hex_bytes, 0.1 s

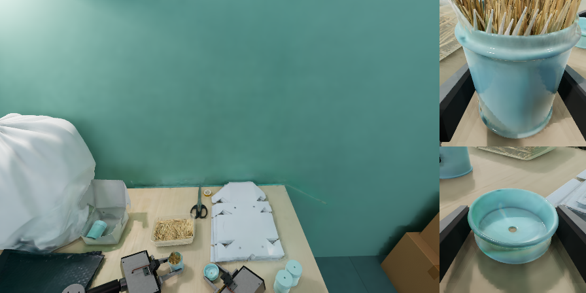R -29 756 355, -67 30 68, 72 0 70, 49. L -161 744 379, 81 31 51, 53 0 -85, 47. Base. Camera 770, 0 55 83, 100 1 0

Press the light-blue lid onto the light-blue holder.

8137FA7FC800800800EA48127FF7FC801806808FA9800800800
